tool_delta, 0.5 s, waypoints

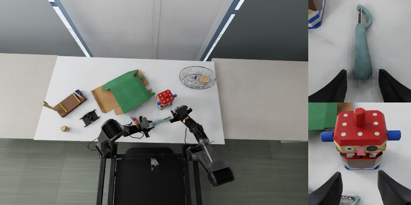R 172 935 263, -39 65 65, 87 2 50, 46. L 12 1087 187, 76 57 30, 36 1 -93, 42. Camera 1108, 3 95 32, 100 -3 0

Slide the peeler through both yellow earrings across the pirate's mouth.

R500500500500500500499 L503500514500501500458
